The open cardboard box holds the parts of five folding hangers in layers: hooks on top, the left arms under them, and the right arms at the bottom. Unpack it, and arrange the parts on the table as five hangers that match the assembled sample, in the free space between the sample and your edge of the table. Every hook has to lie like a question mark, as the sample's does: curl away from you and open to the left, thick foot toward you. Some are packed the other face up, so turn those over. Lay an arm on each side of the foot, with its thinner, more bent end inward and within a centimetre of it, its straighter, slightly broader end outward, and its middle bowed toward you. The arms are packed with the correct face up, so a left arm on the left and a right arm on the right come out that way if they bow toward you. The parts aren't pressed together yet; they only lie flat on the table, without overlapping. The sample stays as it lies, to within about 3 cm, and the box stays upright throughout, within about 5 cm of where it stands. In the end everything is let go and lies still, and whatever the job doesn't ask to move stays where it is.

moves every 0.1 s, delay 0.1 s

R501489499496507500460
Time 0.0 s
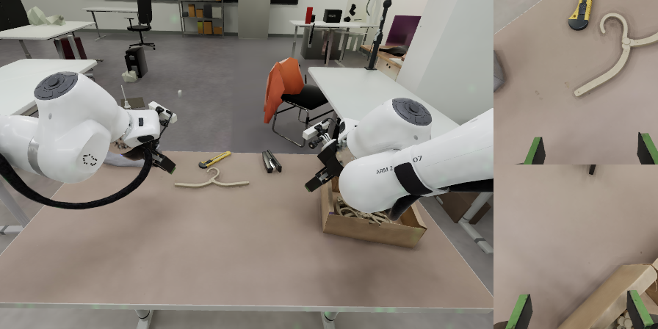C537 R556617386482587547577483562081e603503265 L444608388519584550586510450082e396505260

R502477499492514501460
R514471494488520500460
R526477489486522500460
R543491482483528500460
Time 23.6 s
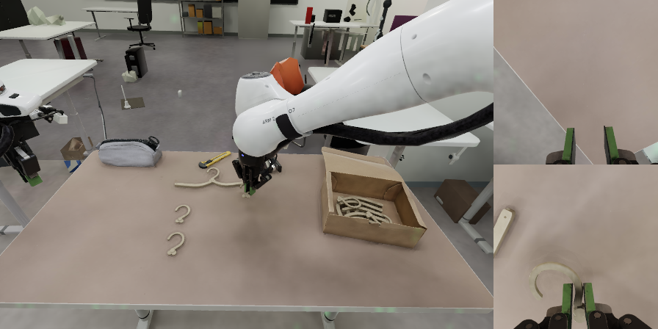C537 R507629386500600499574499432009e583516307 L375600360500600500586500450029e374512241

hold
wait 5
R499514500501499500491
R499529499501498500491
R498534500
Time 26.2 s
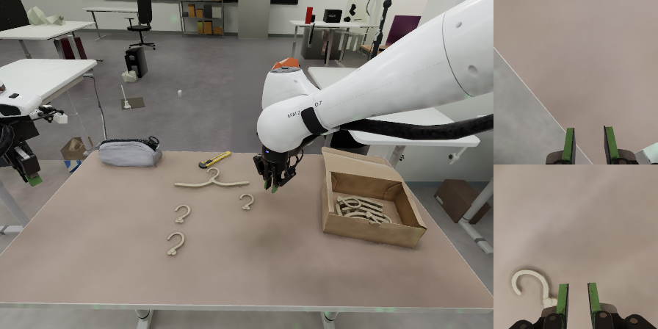C537 R529623385500600500574500432017e591509295 L375600360500600500586500450029e374512241

R560473495
R560477495499502500500
R562481495500503501500
R563490495
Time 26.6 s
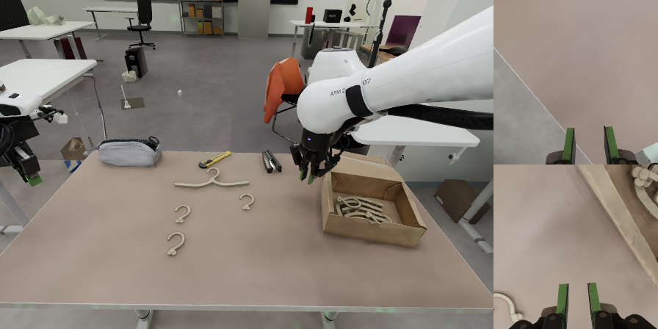C537 R555613383500600500571500429017e597505280 L375600360500600500586500450029e374512241

R564495495500502500500
R564500496
R564502496500502500500
R553516496
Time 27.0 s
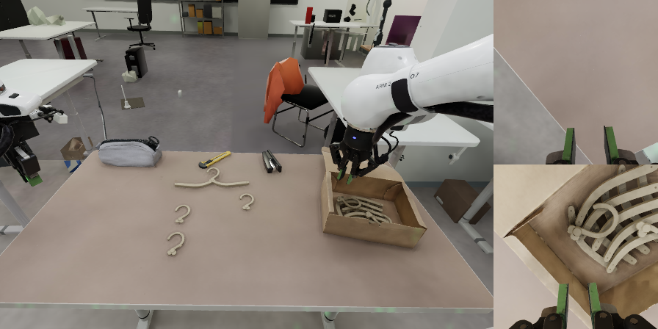C537 R581612382500600500569500427017e600503273 L375600360500600500586500450029e374512241

R540529497
R517537500
R507534502
R499518502
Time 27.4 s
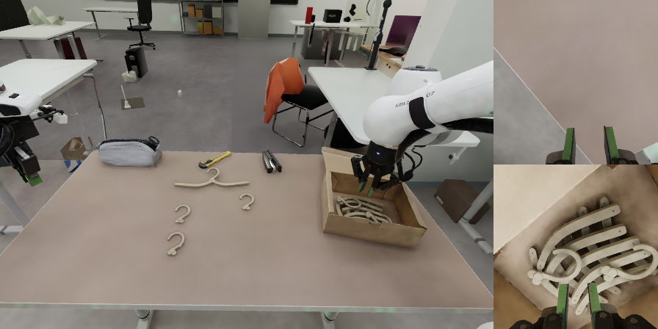C537 R592625380500600500569500427017e602503274 L375600360500600500586500450029e374512241

R500505501
R500497501
hold
hold
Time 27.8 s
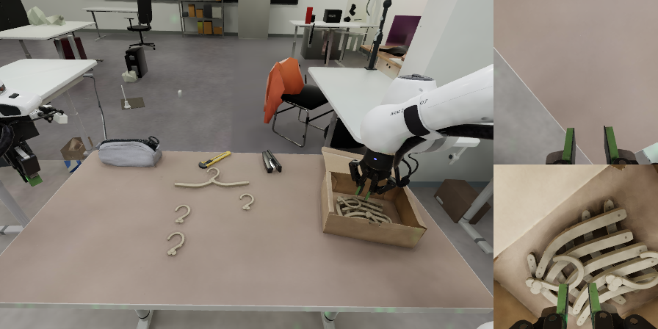C537 R592626381500600500569500427017e602504276 L375600360500600500586500450029e374512241

hold
R500512500
R501523501
R501526502
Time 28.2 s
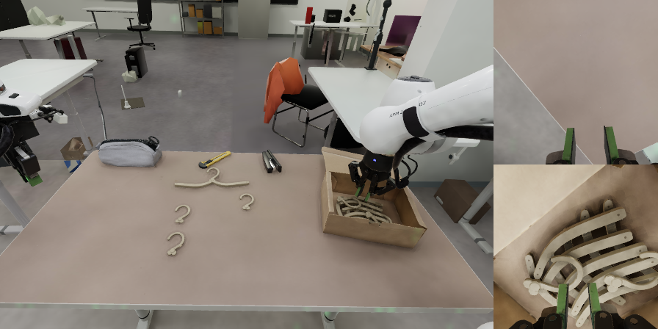C537 R592630380500600500569500427017e602504278 L375600360500600500586500450029e374512241

R501519502
R501509501
R500507500
R500504501500500500483
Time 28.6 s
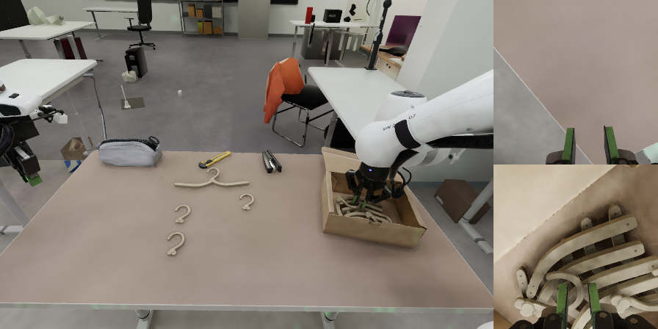C537 R592636381500600500569500427017e602505283 L375600360500600500586500450029e374512241

R500502501500500500483
R500500501500500500485
R500501501500500500489
R500501501500500500489
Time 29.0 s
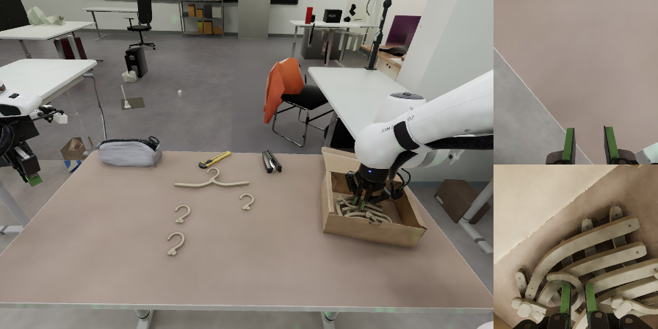C537 R592636381500600500569500427011e602505283 L375600360500600500586500450029e374512241

R500501501500500500489
R500500500
R501486500
R500471500
R497450498500495500490
R493441496499490500490
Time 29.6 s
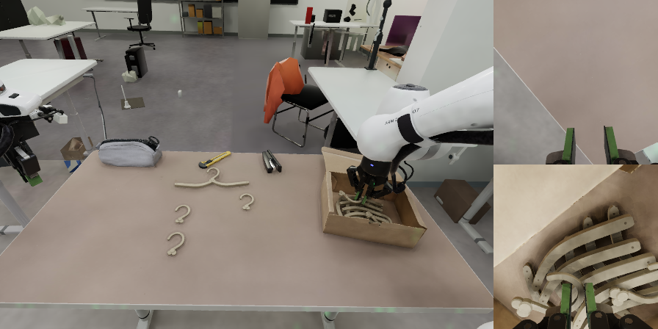C537 R592626381501600500571500429011e602504278 L375600360500600500586500450029e374512241

R477453495499483501490
R464469494499478501490
R448490491500471501490
R443495490500466500490
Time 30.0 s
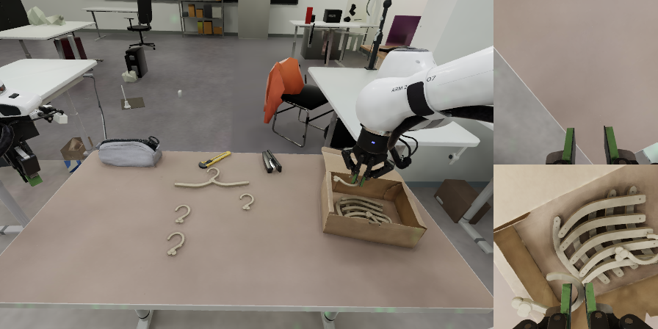C537 R578612379501600500590499456011e601503270 L375600360500600500586500450029e374512241

R443498490500464501490
R447499492499463501490
R450502493499463501490
R450502493499463500490
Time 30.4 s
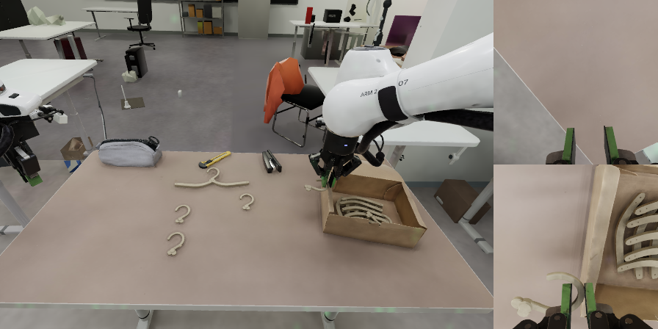C537 R555612376500600500599500510010e599504273 L375600360500600500586500450029e374512241

R450507493500463500490
R451510494500463500490
R449518493500463501490
R447521493500463500490
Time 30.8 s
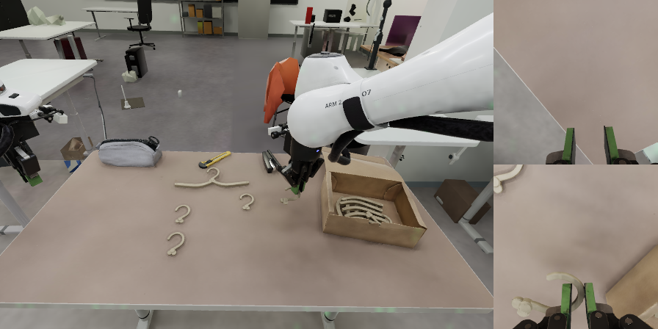C537 R534617372500600500579500562010e594505281 L375600360500600500586500450029e374512241

R445524494500467500490
R443524494500470500490
R453520495500478501490
R464515496500486500490
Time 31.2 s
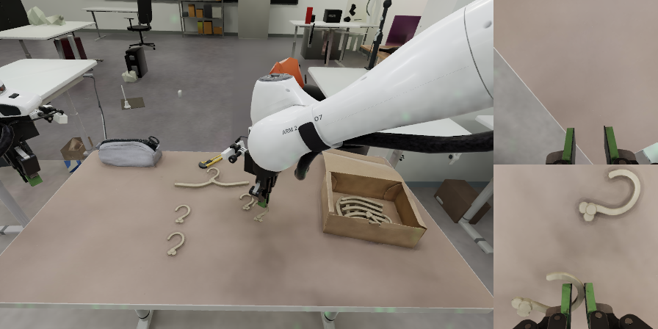C537 R511627369500600500546500589010e587509291 L375600360500600500586500450029e374512241

R483506499500494500490
R493500500
R503498501
R502497500
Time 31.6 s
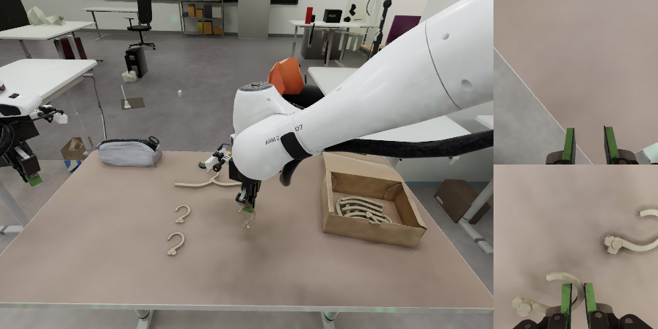C537 R507629369500600500541500591010e584511295 L375600360500600500586500450029e374512241

R501498499
R501498499
hold
hold
